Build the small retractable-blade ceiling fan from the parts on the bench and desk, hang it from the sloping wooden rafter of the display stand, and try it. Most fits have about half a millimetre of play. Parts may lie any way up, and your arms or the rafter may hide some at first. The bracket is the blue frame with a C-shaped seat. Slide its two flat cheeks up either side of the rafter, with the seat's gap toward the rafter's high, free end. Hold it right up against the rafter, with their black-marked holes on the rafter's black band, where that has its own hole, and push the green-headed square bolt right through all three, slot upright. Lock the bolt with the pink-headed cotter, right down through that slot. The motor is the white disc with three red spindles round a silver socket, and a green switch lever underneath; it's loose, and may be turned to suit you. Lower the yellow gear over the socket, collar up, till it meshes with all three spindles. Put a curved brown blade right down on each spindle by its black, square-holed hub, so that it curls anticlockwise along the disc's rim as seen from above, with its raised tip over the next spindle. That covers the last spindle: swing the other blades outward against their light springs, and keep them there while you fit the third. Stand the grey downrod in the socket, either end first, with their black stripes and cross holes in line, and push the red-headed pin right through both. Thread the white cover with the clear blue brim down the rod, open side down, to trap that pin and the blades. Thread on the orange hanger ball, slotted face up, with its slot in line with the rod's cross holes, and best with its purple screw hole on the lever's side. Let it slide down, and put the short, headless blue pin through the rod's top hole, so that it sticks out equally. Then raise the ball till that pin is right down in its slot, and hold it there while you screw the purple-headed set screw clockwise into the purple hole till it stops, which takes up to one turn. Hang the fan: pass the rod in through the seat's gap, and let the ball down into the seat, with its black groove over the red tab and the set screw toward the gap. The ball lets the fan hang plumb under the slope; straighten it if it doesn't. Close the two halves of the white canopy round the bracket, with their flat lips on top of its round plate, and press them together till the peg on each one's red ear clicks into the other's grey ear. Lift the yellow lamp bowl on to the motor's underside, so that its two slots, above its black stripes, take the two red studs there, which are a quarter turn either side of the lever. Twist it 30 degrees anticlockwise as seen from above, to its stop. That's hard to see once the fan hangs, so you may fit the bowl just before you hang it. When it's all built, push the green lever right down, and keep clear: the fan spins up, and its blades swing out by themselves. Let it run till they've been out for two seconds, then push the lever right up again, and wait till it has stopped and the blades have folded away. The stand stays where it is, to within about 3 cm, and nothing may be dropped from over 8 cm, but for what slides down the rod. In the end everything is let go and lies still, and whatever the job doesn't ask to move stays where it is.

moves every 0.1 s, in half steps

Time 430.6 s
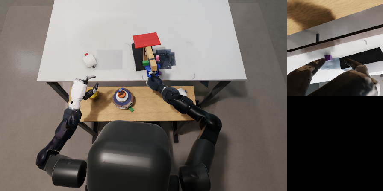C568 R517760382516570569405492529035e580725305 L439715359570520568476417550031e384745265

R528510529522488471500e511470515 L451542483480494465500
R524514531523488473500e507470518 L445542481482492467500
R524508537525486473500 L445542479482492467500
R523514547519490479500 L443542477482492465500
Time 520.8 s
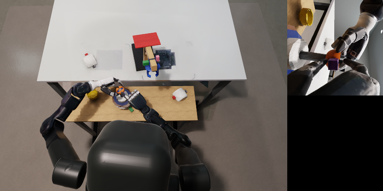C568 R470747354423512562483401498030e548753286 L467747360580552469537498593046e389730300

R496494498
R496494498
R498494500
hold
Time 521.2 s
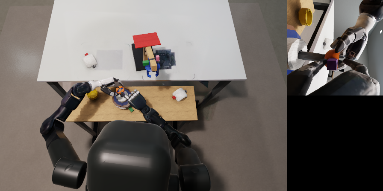C568 R470747354422511562483401497030e548752287 L467747360580552469537498593046e389730300

hold
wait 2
R500500496498500500500
R502500492496502502500
R502502494
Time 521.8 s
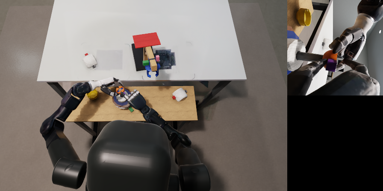C568 R470746353422511562484401497030e548753286 L467746360580552469537498593046e389730300

R502504496
R502504500
hold
hold
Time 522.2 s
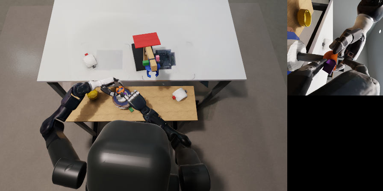C568 R470746353422511562484401498030e549753286 L467746360580552469537498593046e389730300

hold
hold
hold
R500500500498500500467
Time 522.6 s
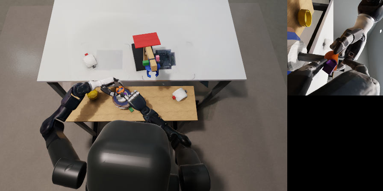C568 R470747353423512562484401499021e549753286 L467746360580552470537498593046e389730300

R500500500500500500467
R502498500500500502491
hold
hold
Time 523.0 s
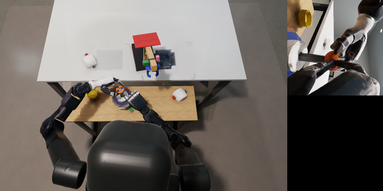C568 R470747353423512562484401499000e549753285 L467746360580552470537498593046e389730300

hold
hold
hold
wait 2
R507498490
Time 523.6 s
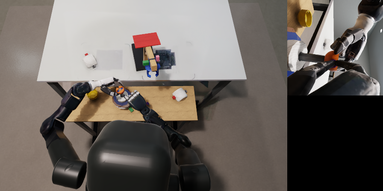C568 R470746352422511562485401499000e549753285 L467746360580552470537498593046e389730300

R515498481
R528504468
R538508460
R558506465500500496514
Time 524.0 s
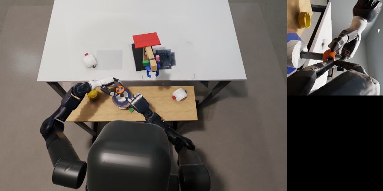C568 R475744347422509562486401498000e555755280 L467746360580552470537498593046e389730300

R573506472500500496510
R573506480498502496505e558502461
R576502492498502496515e554498467
R576500498498500496515
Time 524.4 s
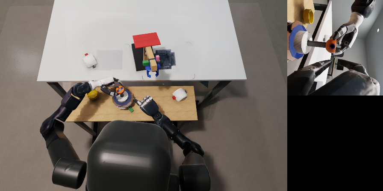C568 R488743344422510562486401498013e565755275 L467746360580552470537498593046e389730300

R574498504498500496509
R550500503
R540500506500500498512
R538500508500500498512
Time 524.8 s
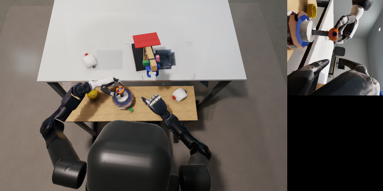C568 R498743345422511562485401499023e573752274 L467746360580552470537498593046e389730300

R537498512500500498508
R533500510
R524498509
R518498507
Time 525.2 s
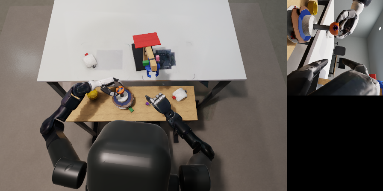C568 R504743347423511562485401500026e576751274 L467746360580552470537498593046e389730300

R516496507
R514496507
R514496505
R514498505
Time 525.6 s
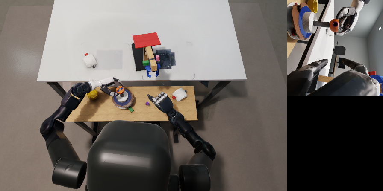C568 R506742348423511562485401500026e577750275 L467746360580552470537498593046e389730300

R510498503
R506498502e511490509
R502498500e508492508
hold
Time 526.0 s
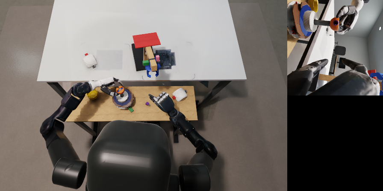C568 R508742349423512562485401500026e579748275 L467746360580552470537498593046e389730300

hold
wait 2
R500516498509496485500
R502532496517494473500
R508532500518494469500
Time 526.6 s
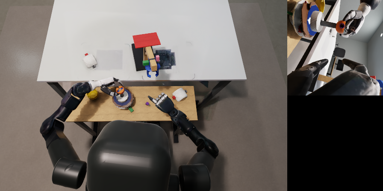C568 R507746347422516561474404491026e581747277 L467746360580552470537498593046e389730300

R512524501518494469500
R512520499518494467500
R512518499520494467500
R510518499520494467500
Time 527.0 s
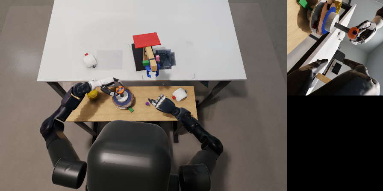C568 R509751346424525560454414477026e585742281 L467746360580552470537498593046e389730300

R510518499520494467500
R510520499518494467500
R510522499518494467500
R510524499520494467500
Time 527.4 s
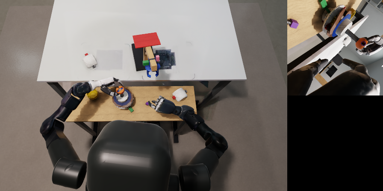C568 R510755345427533560438430464026e589738284 L467746360580552470537498593046e389730300

R508526500520494469500
R508528500518494469500
R506528502518494467500e517470521
R506530502520494467500e515468521
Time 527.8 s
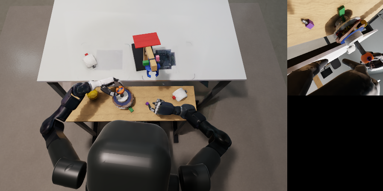C568 R510762344432541561427451452026e591734286 L467746360580552470537498593046e389730300

R506530504522494467500
R506532506520494469500
R504534504518494469500
R500538504520494469500
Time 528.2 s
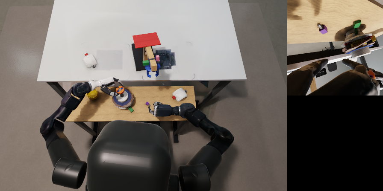C568 R511770344439547564421476443026e593730289 L467746360580552470537498593046e389730300

R496538504520494469500
R496542506518494469500
R494544508518494469500
R493546512518494471500
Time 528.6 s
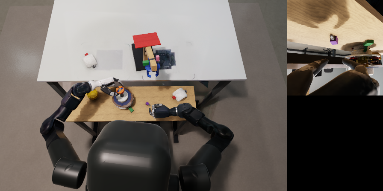C568 R512779345448550569422503438026e592728292 L467746360580552470537498593046e389730300

R489542511515494475500
R489532511511496481500
R485520515505498488500
R485516517504498494500
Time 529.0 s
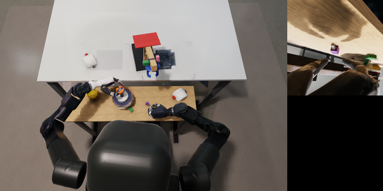C568 R511785347452552571425516436026e588729295 L467746360580552470537498593046e389730300

R485512517
R487512513502500498500
R486510509502498496500
R488510509
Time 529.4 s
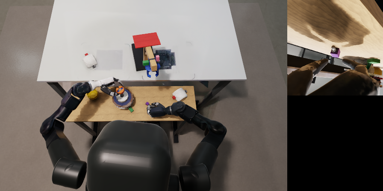C568 R509787350453552571425519436026e585730297 L467746360580552470537498593046e389730300

R489510511
R490510507502498498500
R490504503
R494502500
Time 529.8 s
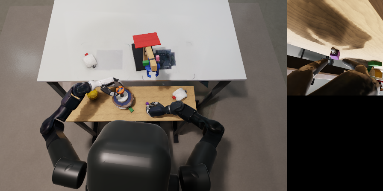C568 R508788351453552571426520436026e583730298 L467746360580552470537498593046e389730300

hold
hold
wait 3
R492502506
R489506513500502502500
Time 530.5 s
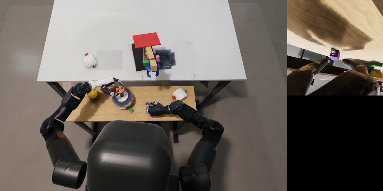C568 R508789352453552571426520436026e582731299 L467746360580552470537498593046e389730300

R489504511
R490504509
R492506508
R493508510
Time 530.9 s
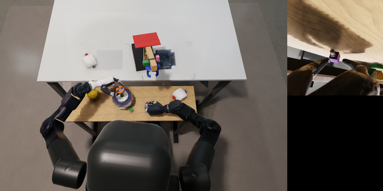C568 R506790353453552572425520437026e580732300 L467746360580552470537498593046e389730300

R491506511
R491506511
R491506513
R492504508
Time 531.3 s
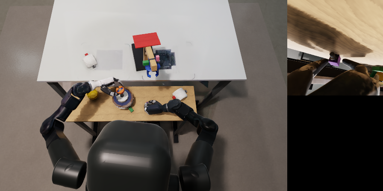C568 R505792355453552572425520437026e577732301 L467746360580552470537498593046e389730300

R494500504
hold
hold
hold
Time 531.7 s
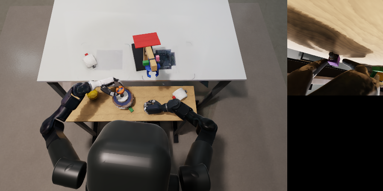C568 R505792356453551572425520436026e576732301 L467746360580552470537498593046e389730300

R500500500500500500470
R500500500500500500470
R500498500500500500488
R500500500500500500488
R502500500500500498488
hold
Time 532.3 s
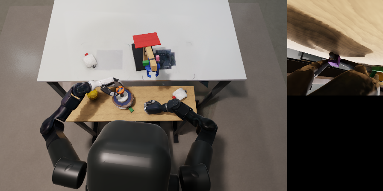C568 R504792355452551571426520436017e576732301 L467746360580552470537498593046e389730300

hold
hold
hold
R502492502
R502482504500502500490
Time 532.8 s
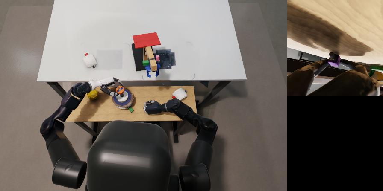C568 R504791355452552571426520436017e577732301 L467746360580552470537498593046e389730300

R502476504
R504476506
R504486504
R502492504
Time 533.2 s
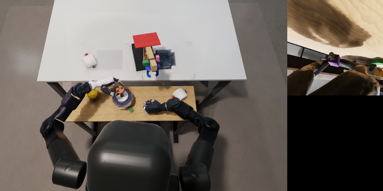C568 R504788355452551571426520436017e578730302 L467746360580552470537498593046e389730300

R502498504
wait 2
R510476501502494498490
R520454501504486492490
R538444502507476486490
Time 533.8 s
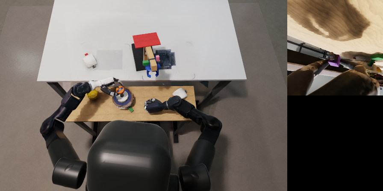C568 R505783355449552569431523432017e581726303 L467746360580552470537498593046e389730300

R550446505509470481490
R556454505511470479490
R554456507511472479490
R550464505511470479490
